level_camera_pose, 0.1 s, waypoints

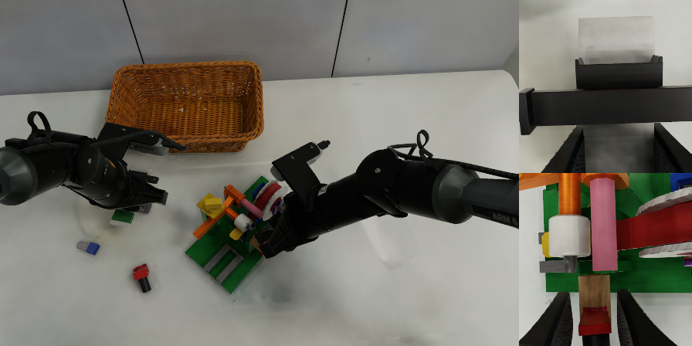R 15 588 251, -60 80 6, 60 39 70, 24. L -219 617 325, 5 97 25, 98 0 -19, 32. Camera 684, 0 85 52, 100 0 0
R504647313440580506560539570024 L445654331505597525598500481032

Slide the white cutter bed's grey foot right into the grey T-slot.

R506644312440579507560539570024 L446649330505597525598500480000
